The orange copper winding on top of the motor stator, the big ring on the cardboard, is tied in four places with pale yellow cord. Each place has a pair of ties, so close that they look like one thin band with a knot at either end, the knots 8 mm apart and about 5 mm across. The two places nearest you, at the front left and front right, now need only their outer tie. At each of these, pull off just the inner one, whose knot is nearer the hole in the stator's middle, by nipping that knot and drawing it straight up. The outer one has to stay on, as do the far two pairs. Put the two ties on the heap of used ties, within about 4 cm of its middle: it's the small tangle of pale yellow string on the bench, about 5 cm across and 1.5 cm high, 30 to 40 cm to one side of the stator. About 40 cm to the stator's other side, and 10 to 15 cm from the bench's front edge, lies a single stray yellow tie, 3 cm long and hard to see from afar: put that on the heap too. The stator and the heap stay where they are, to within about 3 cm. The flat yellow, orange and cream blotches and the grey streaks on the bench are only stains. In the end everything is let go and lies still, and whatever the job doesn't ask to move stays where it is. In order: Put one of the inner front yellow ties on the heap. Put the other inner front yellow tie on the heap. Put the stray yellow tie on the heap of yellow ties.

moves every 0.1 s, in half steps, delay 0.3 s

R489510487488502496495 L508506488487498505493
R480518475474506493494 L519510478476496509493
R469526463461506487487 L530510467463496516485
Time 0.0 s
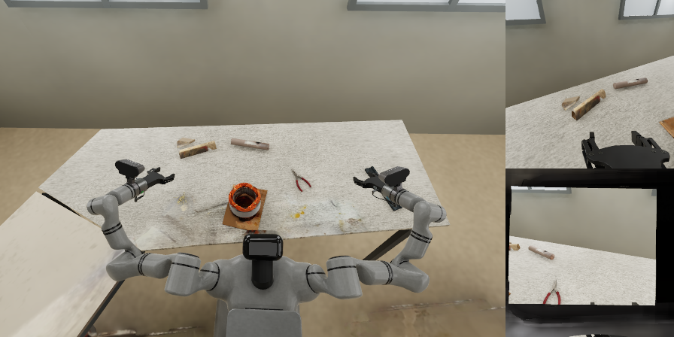C557 R618756408471559575594501535066e627738309 L413757414534559573590501457065e400743319

R463530454453508483490 L534514459454494520488
R462528450452506482485 L533508458455494523482
R463526452452506482489 L533508458455494521488
R461526453451508484484 L534508459455496521482
R462524455451506484489 L536506461454496520488
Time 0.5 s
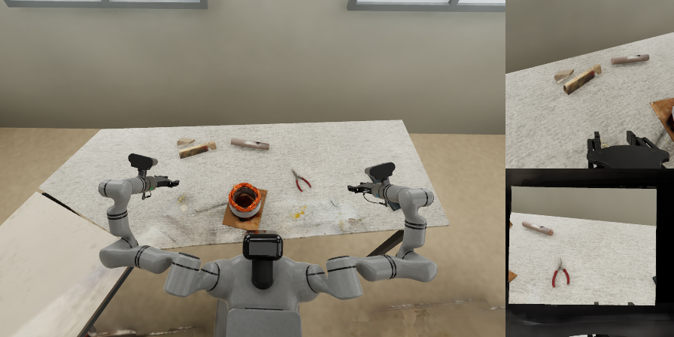C557 R611763399481582553596505527051e629728315 L420761406523582552593497463046e398731327

R464520460458504486488 L534504466460496517485e535428559
R465514468466504489493 L530502472467496515491e534436545
R471514475474504493492e475466541 L521496481476496511491
R478512481479502495495e481466529 L520500484479498508495
R488504492488502496500 L515502490487498505500
